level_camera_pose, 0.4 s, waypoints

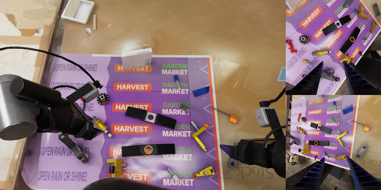R 242 644 90, -36 87 34, 93 35 11, 61. L -143 694 158, 44 89 9, 65 -24 -72, 56. Camera 862, 0 94 34, 100 0 0
R561661273464587534593535511061 L464674289544589509565476428056

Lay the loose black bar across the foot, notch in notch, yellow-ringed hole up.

R561661272464587534593535511060 L485691279536593503527493404056
